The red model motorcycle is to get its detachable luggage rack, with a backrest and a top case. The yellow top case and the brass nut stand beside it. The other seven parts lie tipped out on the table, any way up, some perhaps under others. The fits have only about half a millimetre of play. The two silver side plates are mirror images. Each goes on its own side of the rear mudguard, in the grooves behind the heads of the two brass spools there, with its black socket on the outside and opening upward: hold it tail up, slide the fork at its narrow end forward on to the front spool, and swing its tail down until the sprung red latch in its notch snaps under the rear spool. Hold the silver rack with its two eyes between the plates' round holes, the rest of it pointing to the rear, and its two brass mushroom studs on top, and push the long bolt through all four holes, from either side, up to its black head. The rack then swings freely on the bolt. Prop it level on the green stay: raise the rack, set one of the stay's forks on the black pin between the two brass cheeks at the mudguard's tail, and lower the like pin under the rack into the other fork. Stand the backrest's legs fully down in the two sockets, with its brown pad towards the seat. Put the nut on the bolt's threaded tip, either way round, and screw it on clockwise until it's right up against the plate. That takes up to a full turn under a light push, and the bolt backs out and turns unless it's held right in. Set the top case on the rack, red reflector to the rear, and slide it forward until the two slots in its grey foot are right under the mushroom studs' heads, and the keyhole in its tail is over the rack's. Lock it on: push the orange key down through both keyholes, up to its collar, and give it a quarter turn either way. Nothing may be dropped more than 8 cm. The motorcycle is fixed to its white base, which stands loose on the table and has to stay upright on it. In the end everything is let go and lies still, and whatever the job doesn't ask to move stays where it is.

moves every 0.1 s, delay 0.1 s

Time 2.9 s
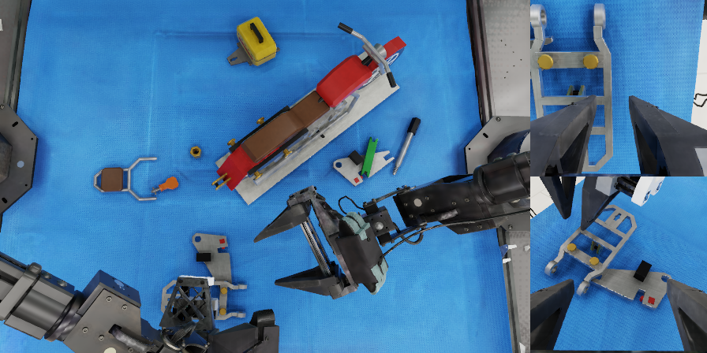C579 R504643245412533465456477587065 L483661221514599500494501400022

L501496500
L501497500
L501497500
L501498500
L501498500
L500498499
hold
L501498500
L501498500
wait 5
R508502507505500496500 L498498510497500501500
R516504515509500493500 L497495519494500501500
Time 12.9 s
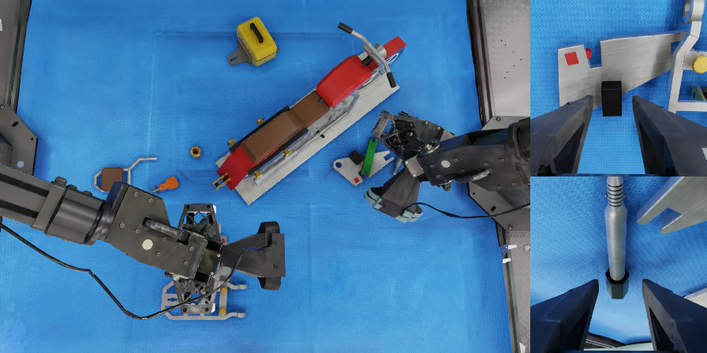C579 R573668304523585548409501542030 L481667246501600498500498400027

R504505504 L499505499
R503503502 L499503498
R502502500 L499501498
R502501500 L499501498
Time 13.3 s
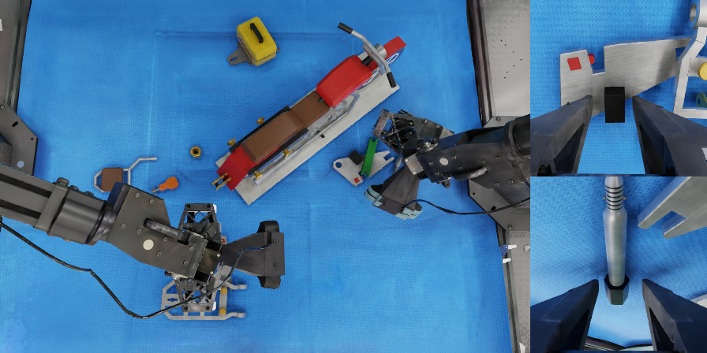C579 R573670305523585548409501542030 L481668246502600498500498400027

R502501500 L499501498
L498501498
L499500498
hold
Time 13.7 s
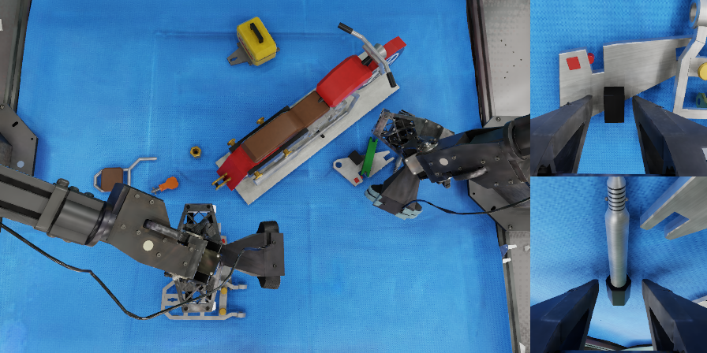C579 R574670305523584548409501542030 L481669246502600499501499400027

hold
hold
hold
R500500500500501500470 L500500500501500500473
R500501500499501500470 L500500500501500500473
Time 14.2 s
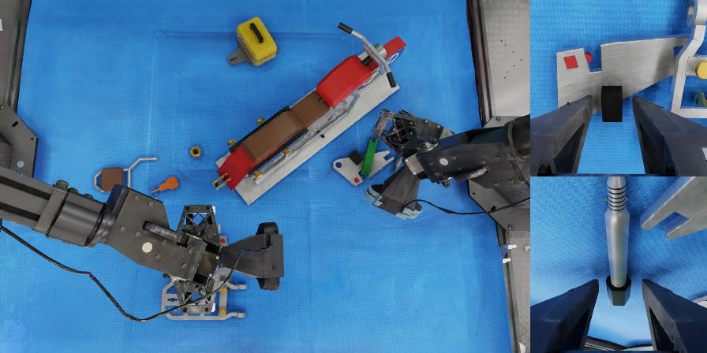C579 R574670306523584548409501542017 L481669245502600499501499400015

R500500500499501500483 L500500500500500500485
R500500500500501500485 L500500500500500500487
R500500500500501500485 L500500500500500500487
R499500499500500500485 L500500500500500500487
R500500500
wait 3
R500489500 L498499505500493500490
R501477500 L496499509500486500490
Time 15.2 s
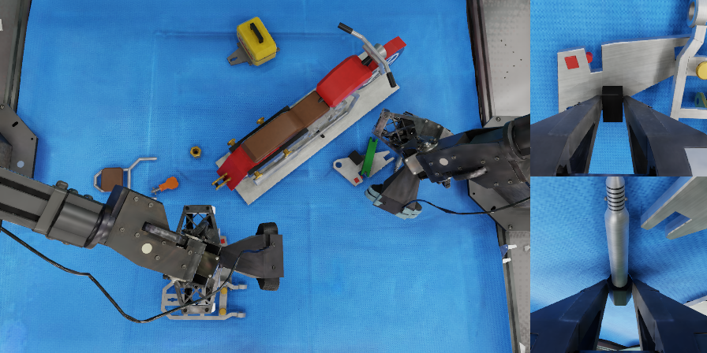C579 R574669305525584548410502543016 L481669245502600499503499400014

R494467490498509506490 L494498512500482500490
R488464480496517511490 L493498515500480500490
R480475468494526516490 L495484515500485500490
R478486461493532517490 L497469513500490499490
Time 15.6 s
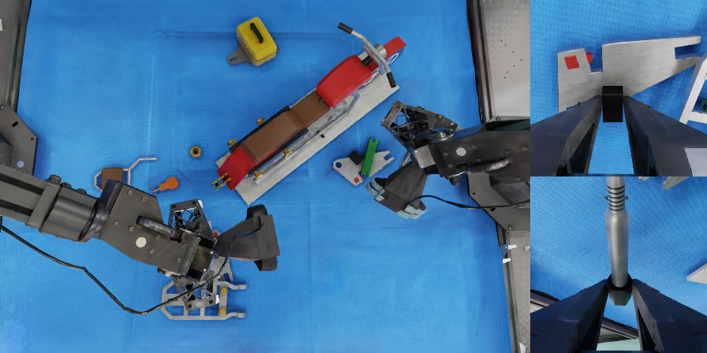C579 R574660301526588540420497560016 L478668248501600500523500403014

R476495456492535516490 L500453517495485498490
R475497456491535514490 L502446520490477497490
R476498456491536511490 L503450527486468497490
R475498456491537509490 L502457530484464497490
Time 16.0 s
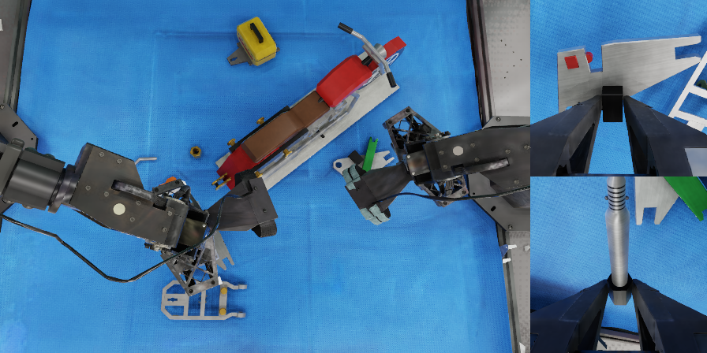C579 R569659287526595519457494590016 L478653253503600491545491411014

R476499456491537506490 L502462530482463496490
R475499455491537505490 L502463529482463496490
R476498455491537502490 L502465528481463497490
R476497455491538500490 L502467527480463498490
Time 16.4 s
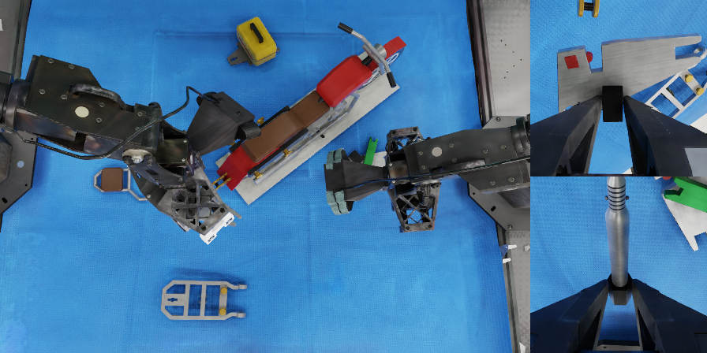C579 R564661272527596497505502600016 L480641263514596475578474443014

R476498456492538497490 L502470527479464500490
R476498455492537496490 L503472526477465501490
R476497455492536494490 L503477525475467504490
R477497455492536492490 L503480524473469505490
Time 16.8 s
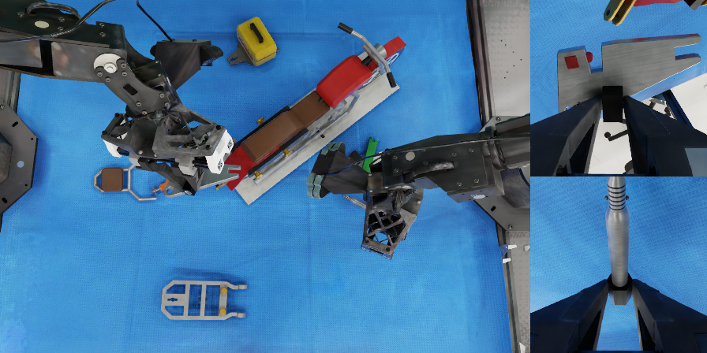C579 R559661258528593475553507585016 L481632272526587458594467489014

R478499455493536490490 L504484523470472507490
R480501455493535488490 L505486522468474507490
R484508465495525491490 L507489522465477507490
R486515474496516494490 L508493522463479507490
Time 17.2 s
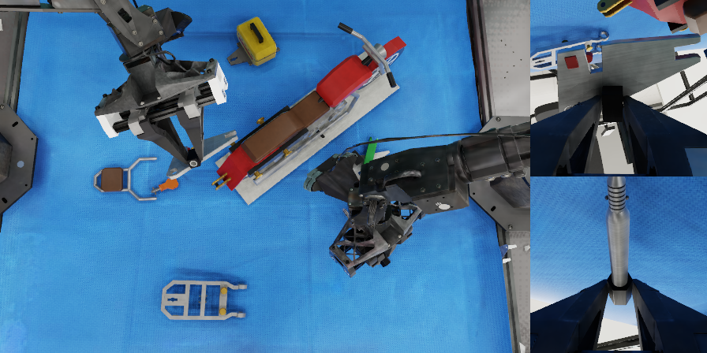C579 R554664244528586457584500554016 L483626279535571439593478529014

R488517485498507499490 L509496521462481506490
R489515490499503502490 L509497521461482505490
R491506494499500504490 L508500517459484504490
R492500494499499504490 L508500516459485502490
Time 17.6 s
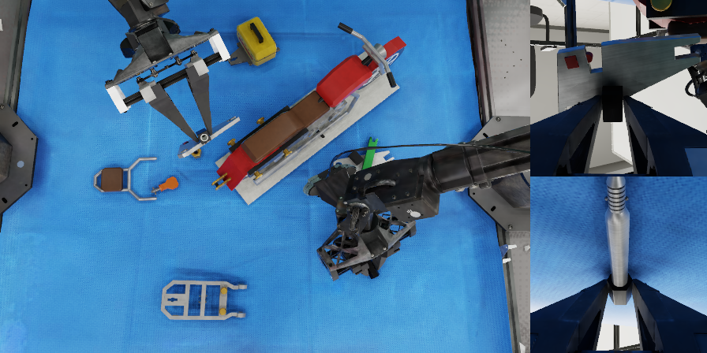C579 R553670242527584453588498547016 L486625285544546423587500550014

R494499496500498503490 L512501517459485500490
R495499497500498503490 L515501519460484499490
R494499497500498503490 L515504509472488499490
R494499497501498503490 L514507498484493500490
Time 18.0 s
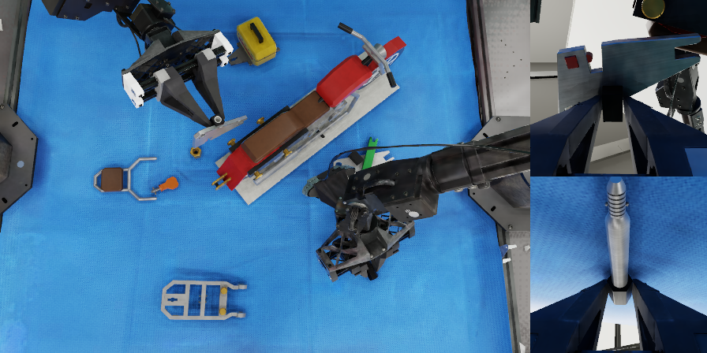C579 R552670241527584452588499547016 L491626291558508419577528558014

R494499497501498503490 L509505495493496500490
R495499497500498503490 L504501494496499500490
R495499497500498503490
R495499497
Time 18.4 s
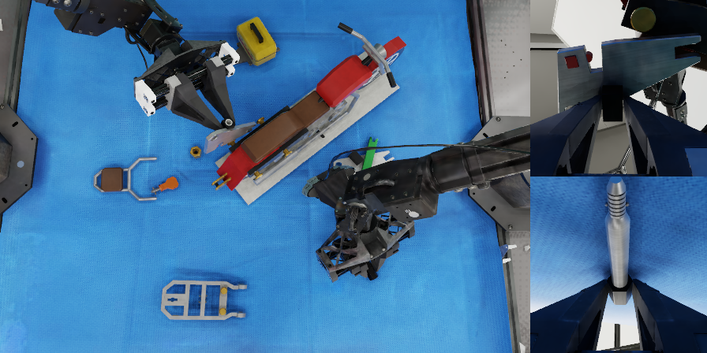C579 R552670241527584452588499547016 L493628289560504420576531558014

R495499497
R495499497
R495499497
R495499497
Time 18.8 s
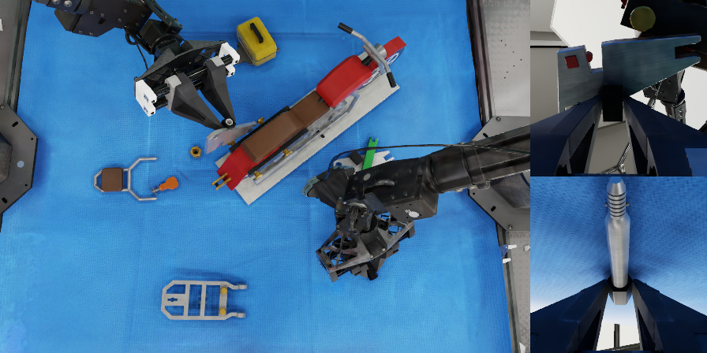C579 R552670241527584452588499547016 L493627289560503420575531558014

R495499497
R495499497
R495499497
R495499497 L503501501500498500490
R495499497 L506502502500497500490
R495499497 L507502501500497500490
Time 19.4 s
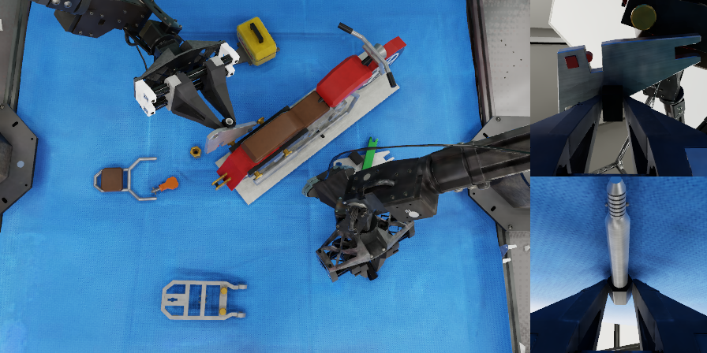C579 R552670241527584452588499547016 L494627290562502421574532559014

R495499497 L505501501
R495499497 L503501499
R495499497
R495499497
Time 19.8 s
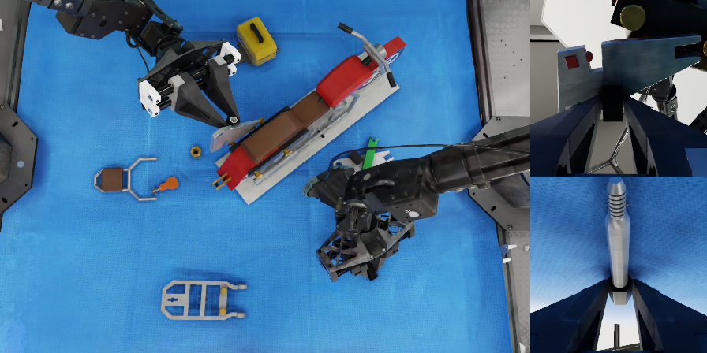C579 R552670241527584452588499547016 L495628290563502423573532560014

R495499497
R495499497
R495499497
R495499497
R495499497
R495499497 L501501503
R495499497 L502502506500499501490
R495499497 L503503508
R495499497 L504503508
R495499497 L506504510
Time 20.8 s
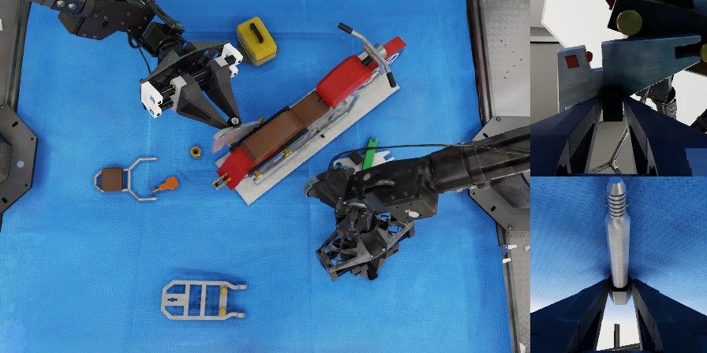C579 R552670241527584452588499547016 L496628290562502422574532560014

R495499497 L507504511
R495499497 L507504512
R495499497 L507506510
R495499497 L507506508500499500490
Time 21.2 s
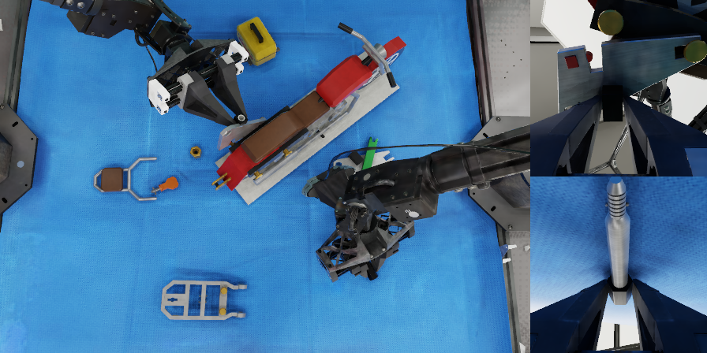C579 R552670241527584452588499547016 L498630292563502422573532560014

R495499497 L504504506
R495499497 L502502504
R495499497 L501502504
R495499497 L501502504
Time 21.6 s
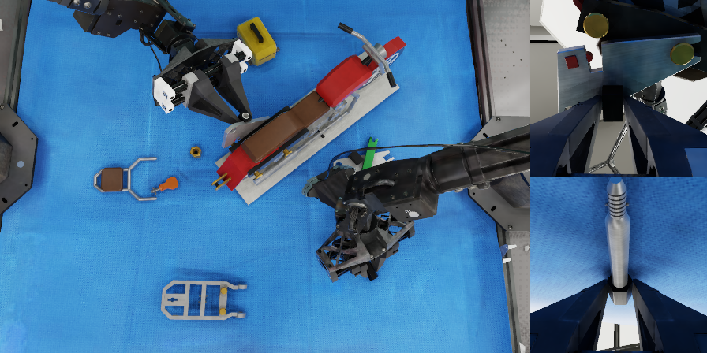C579 R552670241527584452588499547016 L499630293563502422574531560014

R495499497 L501501504
R495499497 L501502504
R495499497 L501501504
R495499497 L500501504
R495499497 L501501504
R495499497 L499501501502500499490
R495499497 L498501498504500497490
R495499497 L496501496505500495490
R495499497 L496500496504500497490
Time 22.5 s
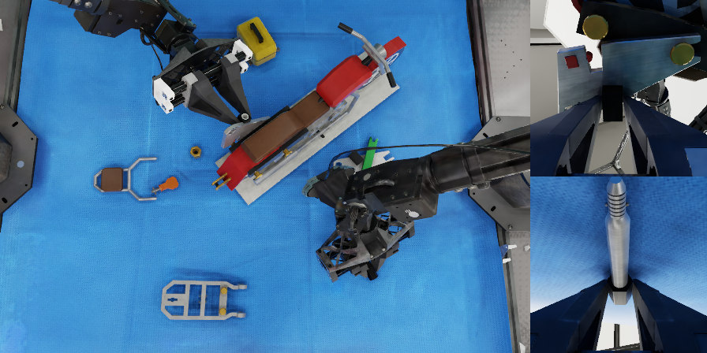C579 R552670241527584452588499547016 L498631292562502422575527560014

R495499497 L496501496504500496490
R495499497 L496501495505501495490
R495499497 L496503495506500494490
R495499497 L496505495505500493490
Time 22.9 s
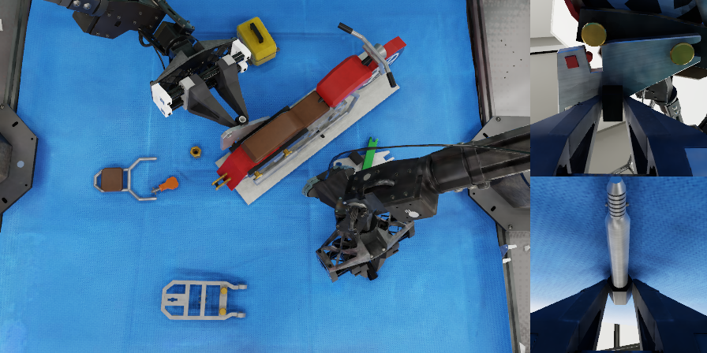C579 R552670241527584452588499547016 L498631292562503422577518562014

R495499497 L496505495505500493490
R495499497 L496505495505500493490
R495499497 L496505495505500493490
R495499497 L497505495505500493490
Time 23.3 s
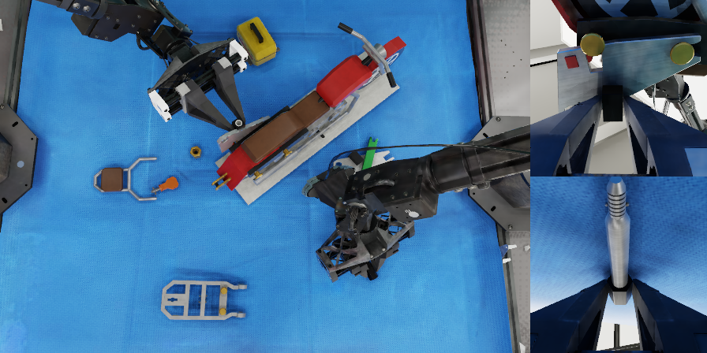C579 R552670241527584452588499547016 L497632291562503422578506562014

R495499497 L497505496505499493490
R495499497 L496505495505500493490
R495499497 L496506495507500491490
R495499497 L495508494509500489490
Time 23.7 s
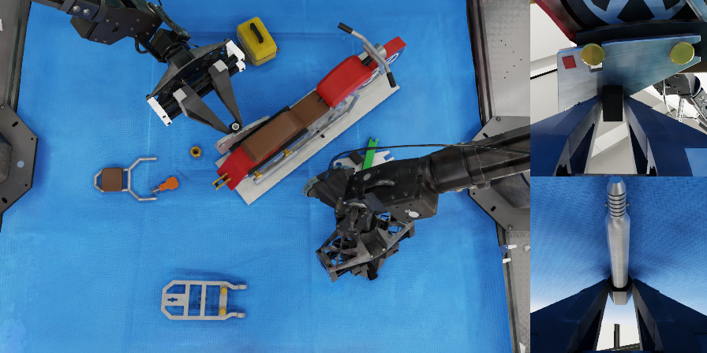C579 R552670241527584452588499547016 L496634290563502422578493563014

R495499497 L497507496509500489490
R495499497 L498506498507499491490
R495499497 L499503499504499495490
R495499497 L499502499
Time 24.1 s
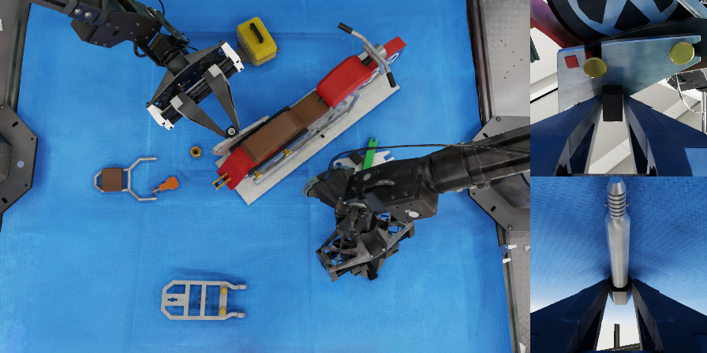C579 R552670241527584452588499547016 L495635289563502422576479561014

R495499497 L500502499
R495499497 L500502499
R495499497 L500502499
R495499497 L500502499
R495499497 L500502499
R495499497 L500502499
R495499497501499502515 L500502499501499499514
R495499497501499502515 L500502499501499500512
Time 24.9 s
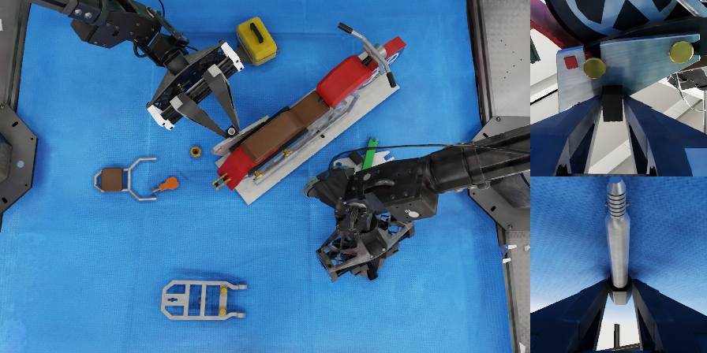C579 R552670241527584452588499547017 L495635290563502422576478561015

R495499497500498503512 L500502499500499500510
R494499497500498503500 L497500497
R494499497501498503500 L497500497
R495499497 L498499498
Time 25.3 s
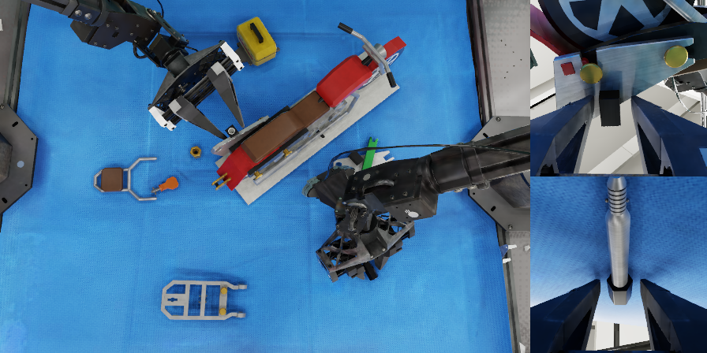C579 R552670241527584452588499547028 L495636290564503424575478562025

R495499497501499503500 L499499498
R494499497 L499499498
R495499497501499503500
R492490503 L495499506
R489481508 L491499512
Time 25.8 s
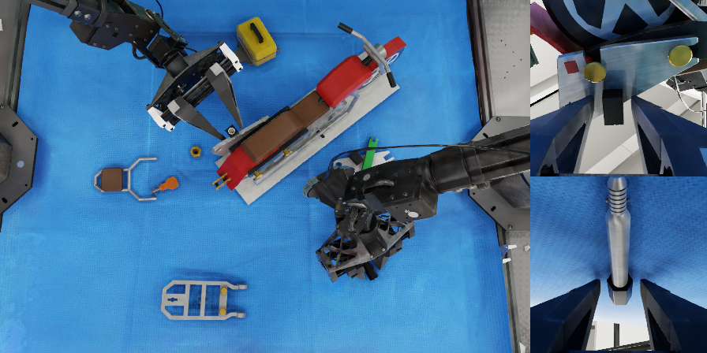C579 R552670241527584453588498547028 L495636289564503423576478562025

R486471517501493507500 L486500519
R483464524500488512500 L484500524
R487471526500478517500 L486500521
R491481526500471521500 L489500517
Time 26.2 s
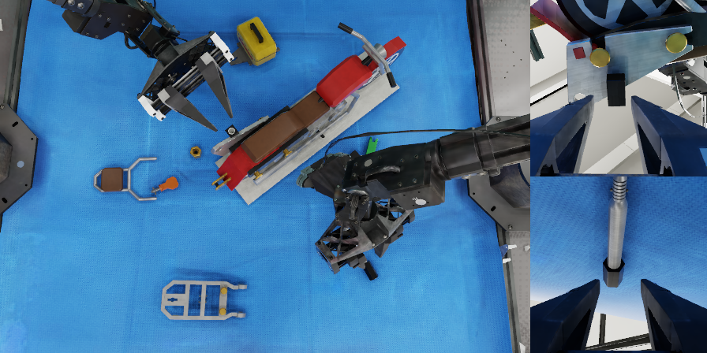C579 R550663249527586457581505559028 L490636295564502423576478562025

R494486524501466522500 L493500509
R496489524502466521500 L497499505
R498490526503466520500 L499500503
R499491526504465519500 L499500503
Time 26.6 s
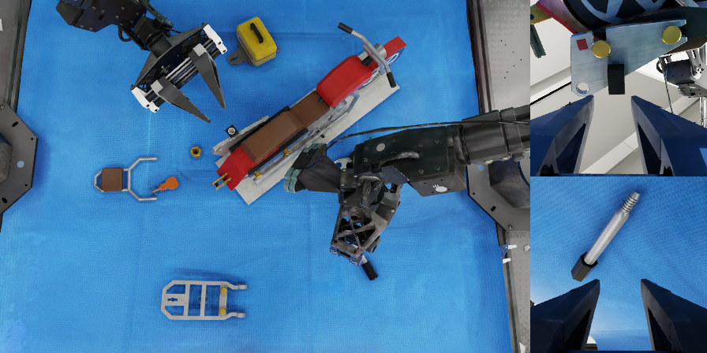C579 R550661257523592468546519587028 L489636297563502423576478561025

R499491526504464517500 L499500503
R498491526504464516500 L499499503
R498491526505464515500 L499500502
R499491526505464514500
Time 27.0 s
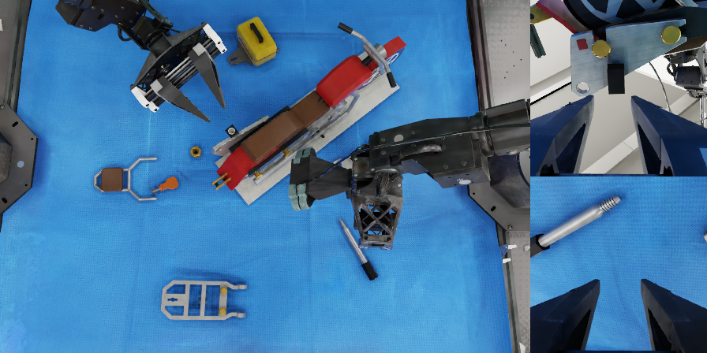C579 R550660267518596481500520598028 L488636297564502423576478562025

R499491525505463513500
R499491526506463512500
R499491526506463510500
R499491527507462509500
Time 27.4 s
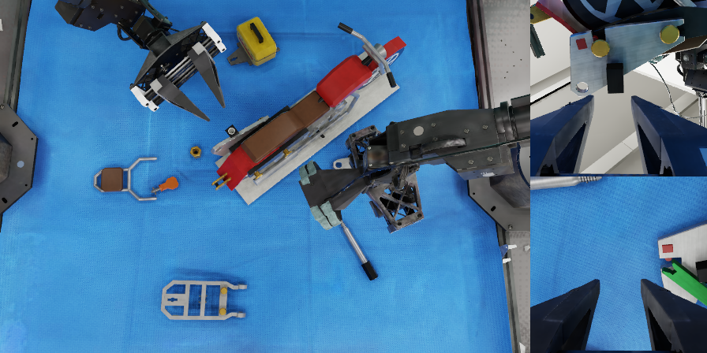C579 R551658275513599493454512588028 L488636298564502423576479562025

R499492527507462507500
R499492527508462506500
R500492526508463504500
R500492526508463503500
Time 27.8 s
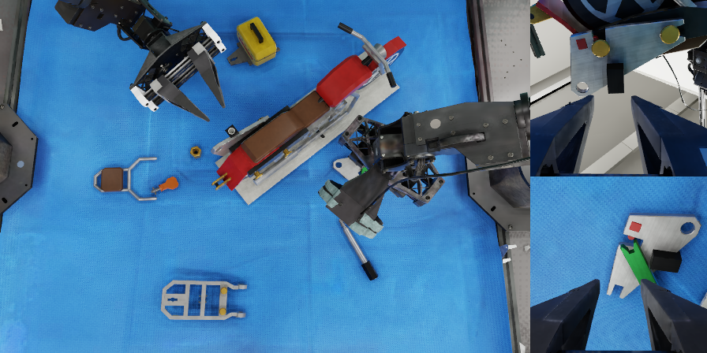C579 R552657284508599506418504557028 L488636298564502423576479562025

R499492522507470503500
R498493518506477502500
R497494510504487502500
R497495505502494502500
